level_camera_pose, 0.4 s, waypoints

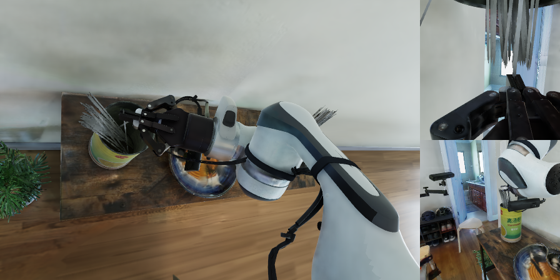R 79 463 171, -96 21 17, -17 0 -99, 3. Camera 769, 47 84 27, 87 -49 0
R520616293404521517483500401003

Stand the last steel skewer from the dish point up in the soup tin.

R520616293404521517483500401019
